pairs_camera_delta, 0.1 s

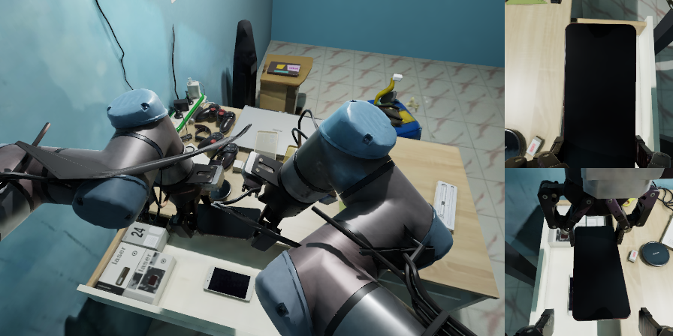R 10 106 554, -38 50 78, 26 -75 60, 88. L -111 115 620, 18 65 74, -21 76 -62, 74. Camera 762, 1 -63 -78

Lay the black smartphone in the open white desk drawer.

R: position x=-2 y=-4 z=-3 rotation rx=+0.0 ry=-0.1 rz=+0.0 | L: position x=+4 y=-1 z=-8 rotation rx=+0.3 ry=+2.3 rz=+2.2 grip=-16
